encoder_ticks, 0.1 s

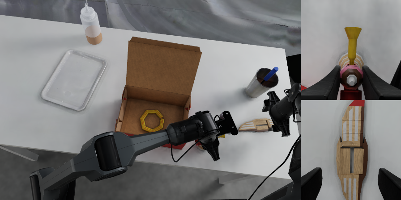R joints -27 112 -73 -6 55 63, 350 -426 64, 3 -7 -100, -97 -25 -1, 70. L joints -65 132 -119 -4 62 3, 236 -194 80, 14 -30 -94, -91 -41 0, 28. Camera -2 14 851, 42 2 -91, 14 -99 5
1743,3325,1212,1977,2671,2760,70,1307,3554,697,2008,2749,2088,28

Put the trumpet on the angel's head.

1739,3320,1214,1982,2675,2755,71,1307,3554,697,2008,2749,2088,0
